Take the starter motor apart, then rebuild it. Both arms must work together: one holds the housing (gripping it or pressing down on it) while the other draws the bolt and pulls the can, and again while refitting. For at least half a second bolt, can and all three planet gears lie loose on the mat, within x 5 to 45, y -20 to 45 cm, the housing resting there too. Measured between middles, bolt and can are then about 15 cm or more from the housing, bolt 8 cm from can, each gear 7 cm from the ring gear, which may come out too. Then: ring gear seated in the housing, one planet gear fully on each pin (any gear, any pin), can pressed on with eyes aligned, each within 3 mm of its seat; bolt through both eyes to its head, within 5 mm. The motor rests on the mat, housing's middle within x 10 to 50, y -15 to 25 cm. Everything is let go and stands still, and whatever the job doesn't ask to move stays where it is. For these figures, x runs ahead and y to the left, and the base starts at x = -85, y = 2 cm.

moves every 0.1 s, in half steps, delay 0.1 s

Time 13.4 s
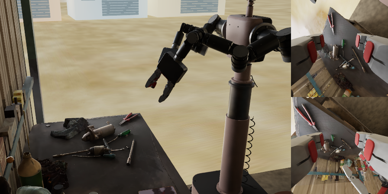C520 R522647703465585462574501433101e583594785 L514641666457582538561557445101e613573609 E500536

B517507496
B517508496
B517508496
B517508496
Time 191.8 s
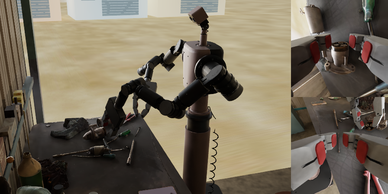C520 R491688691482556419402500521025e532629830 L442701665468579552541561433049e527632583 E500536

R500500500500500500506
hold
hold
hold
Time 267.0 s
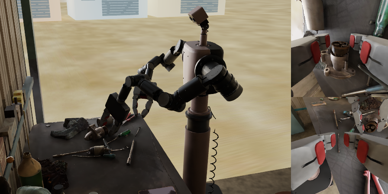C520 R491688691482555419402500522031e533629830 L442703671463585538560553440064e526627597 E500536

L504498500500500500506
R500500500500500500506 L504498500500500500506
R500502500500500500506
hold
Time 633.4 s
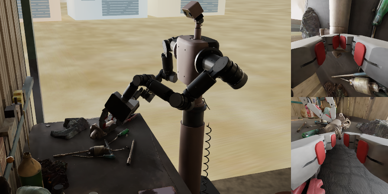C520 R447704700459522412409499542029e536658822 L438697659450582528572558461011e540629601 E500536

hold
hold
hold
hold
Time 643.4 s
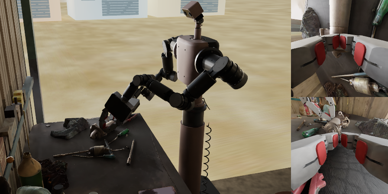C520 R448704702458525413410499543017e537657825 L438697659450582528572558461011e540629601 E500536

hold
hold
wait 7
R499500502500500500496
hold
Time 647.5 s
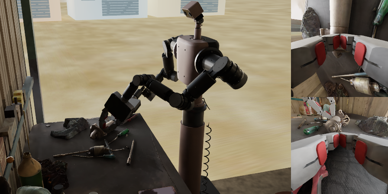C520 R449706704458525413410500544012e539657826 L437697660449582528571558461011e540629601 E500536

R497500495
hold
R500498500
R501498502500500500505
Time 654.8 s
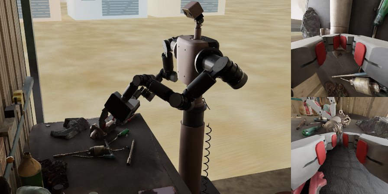C520 R448705702458525413410499543024e537657824 L437697660449581528571558461011e540629601 E500536

R503498505
R503498505
R501498502
hold
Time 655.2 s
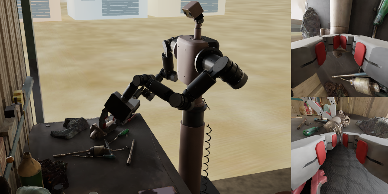C520 R449705702458525413410499543024e538657825 L437697660449581528571558461011e540629601 E500536

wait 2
R501500502
R503500505
R503500505
hold
R501500502500500500492
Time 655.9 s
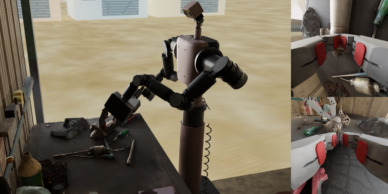C520 R449705703458525413410499543024e538657825 L437697660449581528571558461011e540629601 E500536

R499500502500500500492
hold
hold
hold
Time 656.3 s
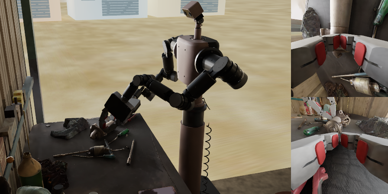C520 R449705703458525413410499543013e538657825 L437697660449581528571558461011e540629601 E500536

hold
hold
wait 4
R500500500500500500496
hold
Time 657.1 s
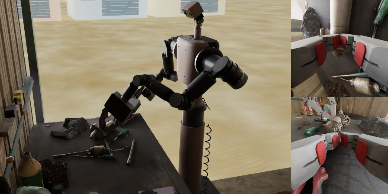C520 R449705703458525413410499543011e538657825 L437697660449581528571558461011e540629601 E500536

R500498500500500500508
hold
hold
hold
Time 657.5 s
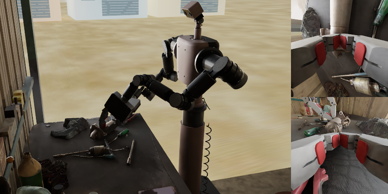C520 R449704703458525413410499543007e538657825 L437697660449581528571558461011e540629601 E500536

hold
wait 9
R504500507
R509498513
R509500515500500500506
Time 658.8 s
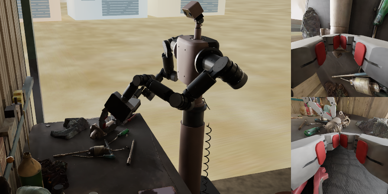C520 R450704704458525413410499543009e539656826 L437697660449581528571558461011e540629601 E500536

R509502515500500500506
R504506507
R502508501
R499504496
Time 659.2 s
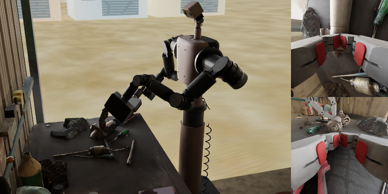C520 R451705706458525413410499543013e540656827 L437697660449581528571558461011e540629601 E500536

R496500493
R496498493
R495498495
R497498495
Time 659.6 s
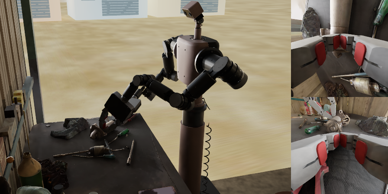C520 R450705705458525413410499543012e540656826 L437697660449581528571558461011e540629601 E500536

R499498496
R499496496
R497496495
R497498495
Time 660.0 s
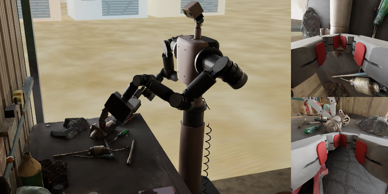C520 R450706705458526413410499543012e539656826 L437697660449581528571558461011e540629601 E500536

R497498497
R497496497
R497496495
R499498496
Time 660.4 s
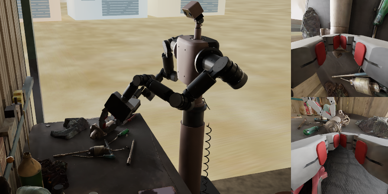C520 R449705704458526413410499543012e538657826 L437697660449581528571558461011e540629601 E500536

R497496495
R497496495
R499496496
hold
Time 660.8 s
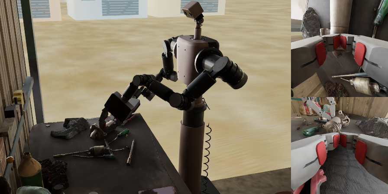C520 R448705703458526413410499543012e538657825 L437697660449581528571558461011e540629601 E500536

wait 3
R499500502
R501500502
R503500505
R503500505
R501502502500500500509
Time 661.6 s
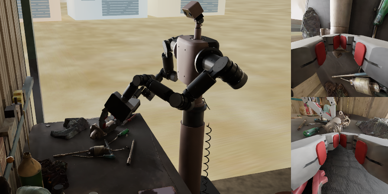C520 R449704703458525413410499543012e538657825 L437697660449581528571558461011e540629601 E500536

R500502500500500500509
R500502500500500500506
R500502500500500500507
hold
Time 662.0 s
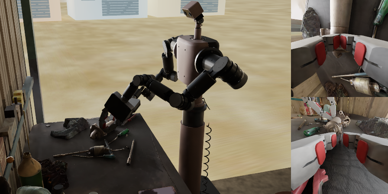C520 R449705703458525413410500543024e538657825 L437697660449581528571558461011e540629601 E500536

hold
hold
hold
hold
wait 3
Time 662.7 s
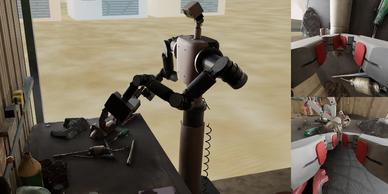C520 R449705703458525413410500543022e538657825 L437697660449581528571558461011e540629601 E500536

hold
hold
hold
hold
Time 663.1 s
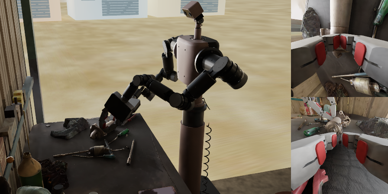C520 R449705703458525413410500543025e538657825 L437697660449581528571558461011e540629601 E500536

hold
hold
R500500500
R499502502
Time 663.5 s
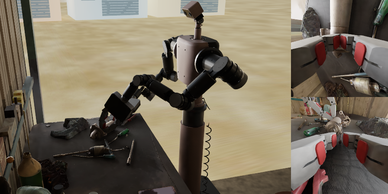C520 R449705703458525413410500543025e538657825 L437697660449581528571558461011e540629601 E500536

R499504502500500500493
R499502502500500500494
R501502502
R501502502
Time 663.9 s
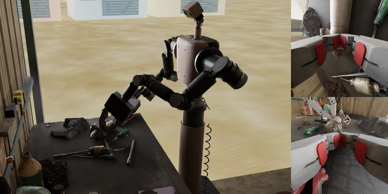C520 R449705703458525413410500543015e538657825 L437697660449581528571558461011e540629601 E500536

hold
hold
R499500498
hold
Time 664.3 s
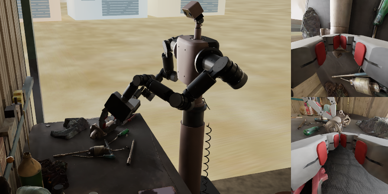C520 R449705703458525413410499543015e538657825 L437697660449581528571558461011e540629601 E500536

R499500498
R497498497
R497498497
R499500498
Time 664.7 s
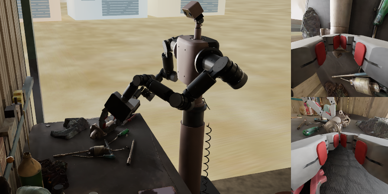C520 R448705703458525413410499543016e538657825 L437697660449581528571558461011e540629601 E500536

R499500498
R497498495
hold
hold
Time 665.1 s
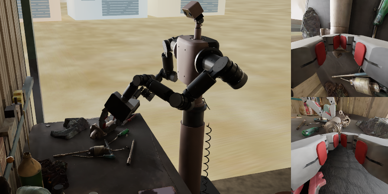C520 R448705702458525413410499543017e537657824 L437697660449581528571558461011e540629601 E500536

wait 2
R500496500
R500494500
R500492500
R500492500
